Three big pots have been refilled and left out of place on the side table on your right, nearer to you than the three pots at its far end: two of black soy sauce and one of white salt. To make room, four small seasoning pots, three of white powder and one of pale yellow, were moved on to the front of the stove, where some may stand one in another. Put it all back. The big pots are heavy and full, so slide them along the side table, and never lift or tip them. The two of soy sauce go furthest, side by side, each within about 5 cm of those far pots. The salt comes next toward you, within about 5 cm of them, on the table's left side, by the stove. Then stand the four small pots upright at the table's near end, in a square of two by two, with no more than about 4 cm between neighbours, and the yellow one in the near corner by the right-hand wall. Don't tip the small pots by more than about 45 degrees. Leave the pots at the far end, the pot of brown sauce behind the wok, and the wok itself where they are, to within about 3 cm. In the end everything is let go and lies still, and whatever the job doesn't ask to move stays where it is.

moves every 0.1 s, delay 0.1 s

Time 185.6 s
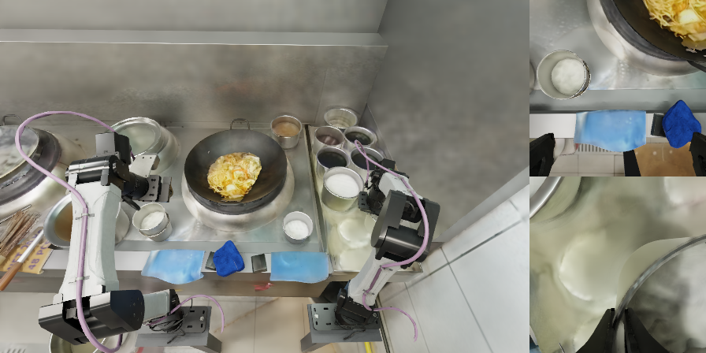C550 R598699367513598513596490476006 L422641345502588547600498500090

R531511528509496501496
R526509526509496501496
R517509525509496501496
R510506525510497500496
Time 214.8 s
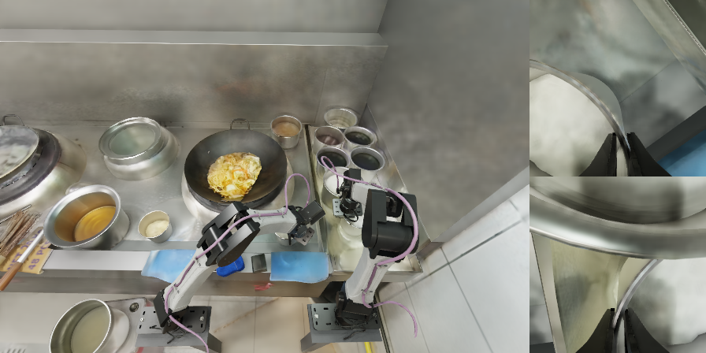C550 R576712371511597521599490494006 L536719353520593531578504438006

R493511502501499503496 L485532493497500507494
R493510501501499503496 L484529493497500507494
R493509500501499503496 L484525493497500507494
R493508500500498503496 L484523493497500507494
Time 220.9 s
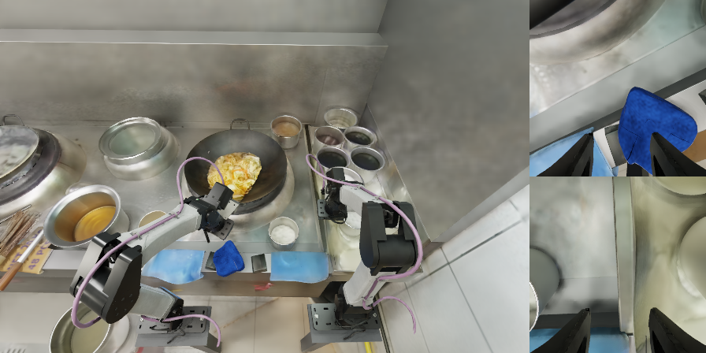C550 R556705364498598520600502496038 L463693344507595531588508454037

R480499500504501504500 L457505500497500501500
R483497501504501503500 L468503500
R483497501505501503500 L470504500498502501500
R482498501505501503500 L469506503498503500500
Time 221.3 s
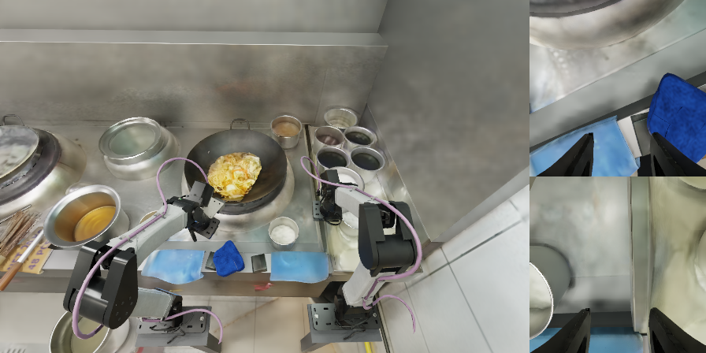C550 R551706364497598520600504496038 L450694345505595530590508457037

R480499499504501503500 L461509505498501500500
R484498501504501503500 L470507504
R484498501505501503500 L474508507499503500500
R483500501504501503500 L472510509499503500500
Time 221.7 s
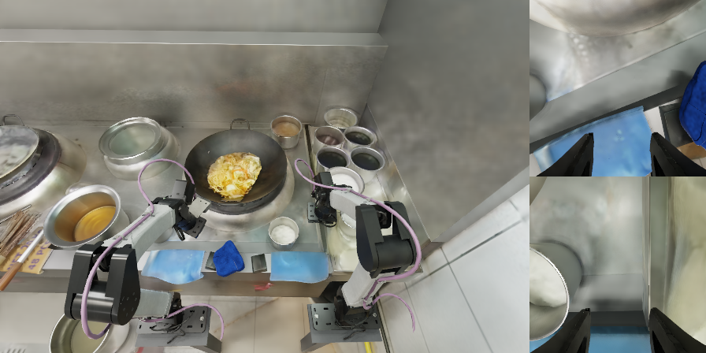C550 R546707362495598521600506496038 L438695346503596528591509460037

R480500500504501503500 L465514512
R483498502504501503500 L472512510
R484500501504502503500 L474512512500503499500
R484501500504502503500 L473511515501503499500
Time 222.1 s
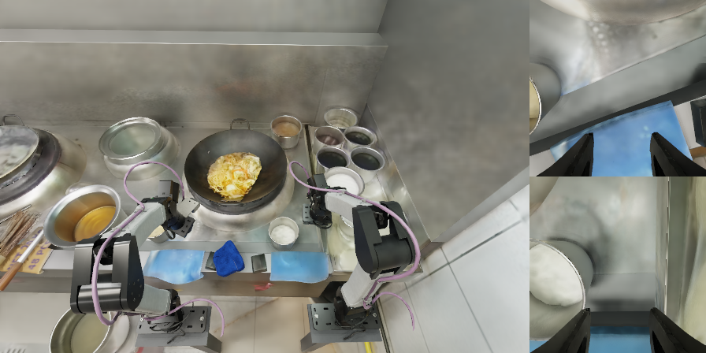C550 R542708362494597522600507496038 L428698347502596527592509461037

R481503499504501502500 L465513518
R484502500503501502500 L473509517
R484502501503501502500 L473506520502504499500
R484503500503502502500 L471507521503504499500
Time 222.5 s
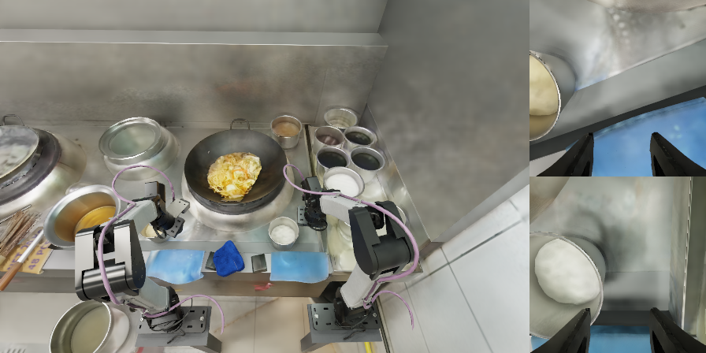C550 R536709360492597522600509497038 L417703349502597525592508463037

R483505499503501501500 L465510522502503499500
R486506499 L471509517
R489506500 L478507516502504499500
R492506500 L482505515502504499500
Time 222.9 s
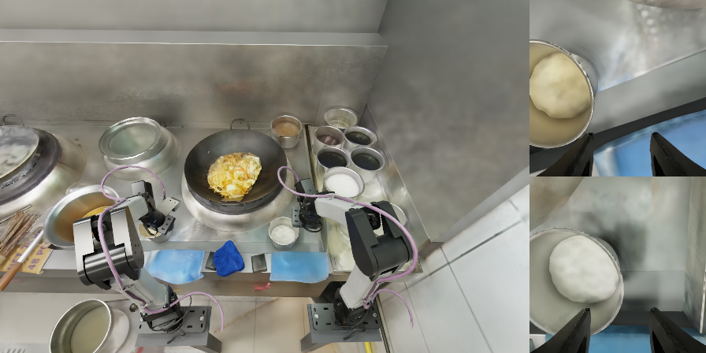C550 R531709360490597524599511497038 L407706353502597526593508463037

R492507500 L482506514502503499500
R494506500 L483507513501502499500
R495506500 L487506511501502498500
R496505500 L489505510501502498500
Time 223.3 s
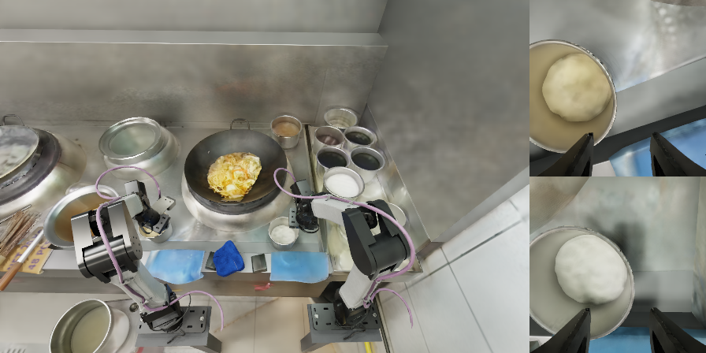C550 R529710359490597524599511497038 L401708355501597526592509462037

R496505500 L491504509501502498500
R497505499 L492504509501502498500
R497505500 L492505509501502498500
R497505499 L491505509
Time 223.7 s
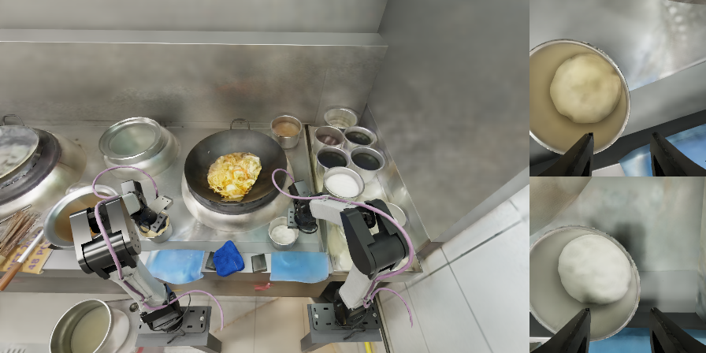C550 R527711359490597524599511496038 L398709356501596526592509462037

R498505500 L493504507
R499504500 L496503506
R500504500 L499502505
R500504500 L500502506
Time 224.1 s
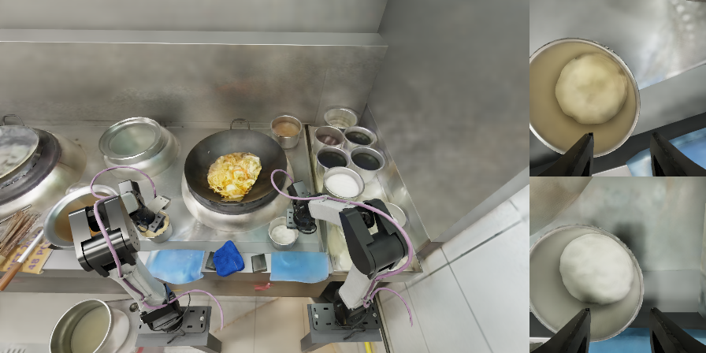C550 R527711359490597524599511496038 L397709357501596527592510461037

R500504500 L500502505
R500503500 L500502504
L500502502
hold
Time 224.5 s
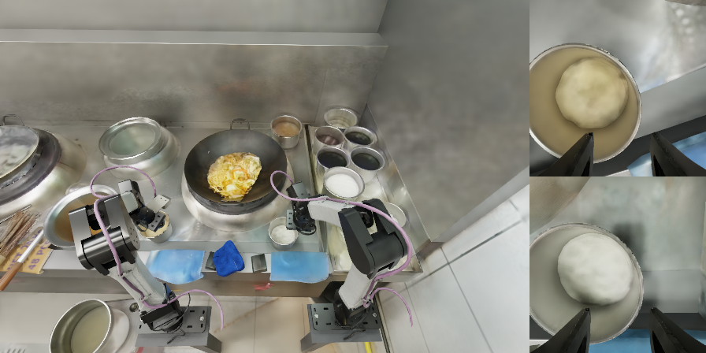C550 R527712359491596525599510496038 L396710358503596527592508461037

hold
hold
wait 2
R506513498 L505513499
R511524497 L510524498
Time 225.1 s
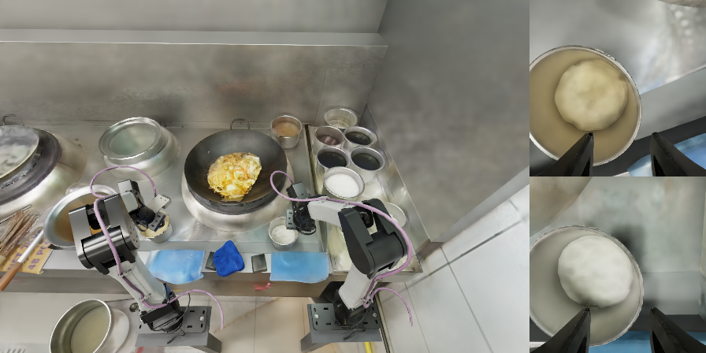C550 R527712359491596526599510496038 L396710358504596528591508460037

R512525497 L512528497
R509523502 L511530495
R504516509503499502500 L508526500
R501515511503499502500 L505523502
